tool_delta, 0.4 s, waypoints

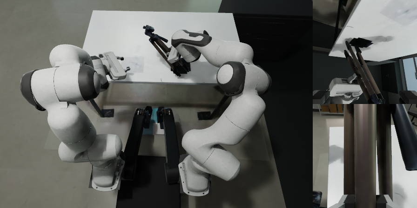R 89 891 842, -64 71 30, 32 -11 94, 19. L -183 871 722, 83 30 48, -50 -1 87, 74. Camera 1116, 1 89 46, 100 -1 0

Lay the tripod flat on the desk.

R498490538505471492481 L505504449500500500503
